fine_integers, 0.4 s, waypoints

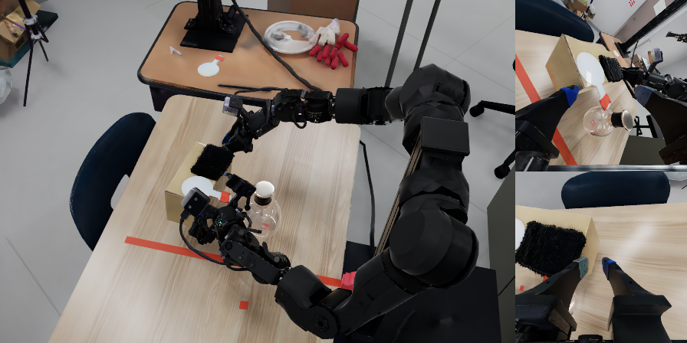R 425 -244 139, 73 26 -63, 16 -96 -21, 21. L 397 -65 191, 50 -80 -34, -49 -58 65, 92. Camera 161 551 1076, 14 -61 -78, -98 -22 0
42516,-24358,13863,-26225,-833,-11828,2099,39668,-6493,19085,20107,-2538,8993,9180

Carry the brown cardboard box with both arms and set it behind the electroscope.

42565,-21297,14314,-25370,-1564,-11682,2346,38027,-8652,19868,19385,-3039,8606,9180
